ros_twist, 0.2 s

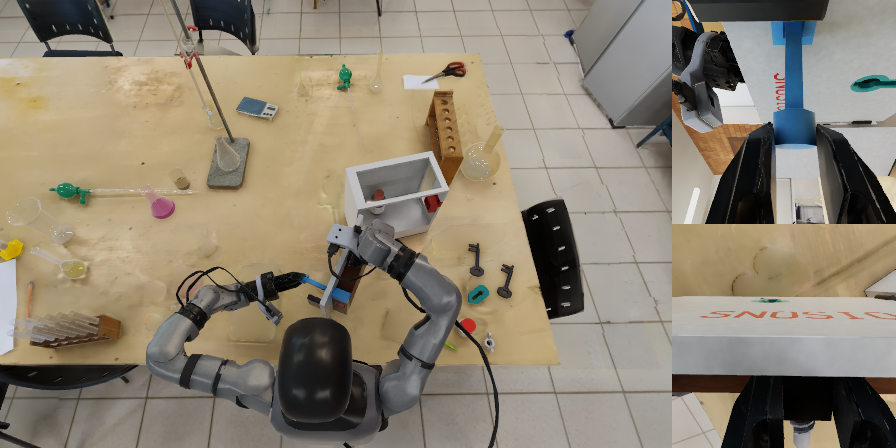R 295 -63 211, 8 23 -97, 93 -38 -1, 24. L 246 67 212, 28 -96 -1, 1 2 -100, 22. Camera -12 -25 1024, 44 1 -90, 0 -100 -1

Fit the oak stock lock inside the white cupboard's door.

right_twist: {linear: {x: -0.006, y: -0.001, z: -0.004}, angular: {x: -0.03, y: 0.03, z: 0.00}}
right_gripper: {position: 0.000}
left_twist: {linear: {x: 0.003, y: 0.005, z: 0.000}, angular: {x: 0.01, y: 0.00, z: 0.03}}
left_gripper: {position: 0.010}
